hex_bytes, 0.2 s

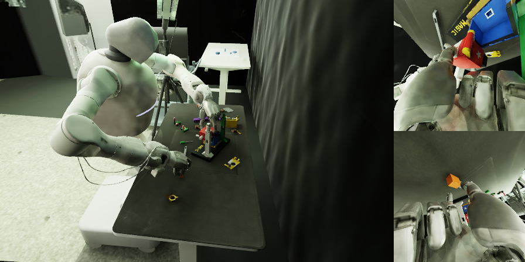R -80 767 866, 6 95 29, -99 3 13, 35, tips -53 -73 197, -51 -116 196, -28 -80 96, -7 -84 89, 10 -90 78. L 63 686 1099, -8 93 -35, 82 -14 -55, 59, tips -50 60 198, -49 132 198, -25 77 97, -6 79 93, 13 85 83. Camera 816, 0 53 85, 100 0 0

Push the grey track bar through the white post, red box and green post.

7E37E984F7A36CA7A49CF800800800800800800800800800800800800800800800800800800800800800D47800800800800800800800800800800800800800800800
